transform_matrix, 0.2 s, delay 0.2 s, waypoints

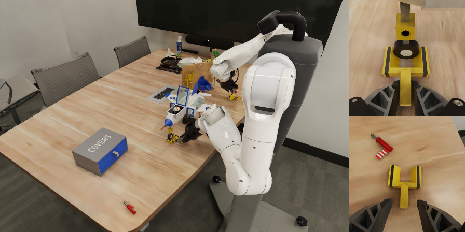R 281 -453 64, -17 -56 -81, -96 29 0, 34. L 348 65 16, 67 1 -74, 2 -100 0, 12. Camera -65 823 744, 42 -71 -56, -86 -51 0
right matrix: -0.237 -0.957 -0.169 0.281 -0.779 0.291 -0.555 -0.453 0.581 0.000 -0.814 0.064; gripper: 0.034
left matrix: 0.745 0.019 0.667 0.348 0.014 -1.000 0.012 0.065 0.667 0.000 -0.745 0.016; gripper: 0.012

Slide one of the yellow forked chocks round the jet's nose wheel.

right matrix: -0.229 -0.961 -0.157 0.282 -0.782 0.277 -0.558 -0.454 0.580 -0.005 -0.815 0.064; gripper: 0.032
left matrix: 0.745 0.019 0.667 0.360 0.014 -1.000 0.013 0.065 0.667 0.000 -0.745 0.016; gripper: 0.000
